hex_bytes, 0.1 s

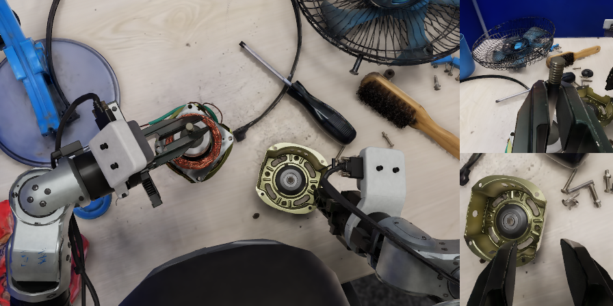R 132 653 73, -25 84 48, 95 32 -7, 34. L -36 534 134, 87 17 46, 45 11 -89, 8. Camera 709, 0 98 19, 100 0 0

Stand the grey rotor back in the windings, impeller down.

80080080080080080098E7DD7FE806800800800FFF
